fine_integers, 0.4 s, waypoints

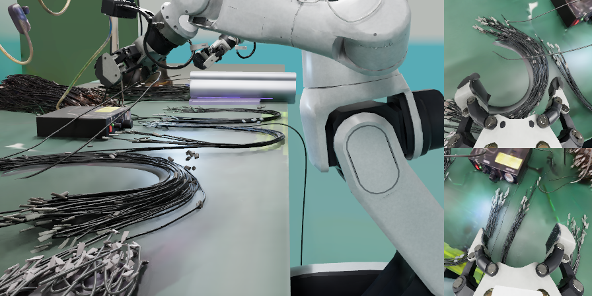R 342 -437 176, 72 26 -65, 33 -95 -2, 119. L 443 225 195, 71 -33 -63, -45 -89 -4, 119. Camera 194 1339 292, 4 -98 -21, -100 -4 0
34194,-43678,17618,-26818,-4395,-12402,11935,44344,22483,19507,26171,-6481,12674,11921

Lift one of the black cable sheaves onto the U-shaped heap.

33298,-41781,16279,-27508,-3826,-11389,11388,42735,19960,18030,24277,-11272,10677,11390
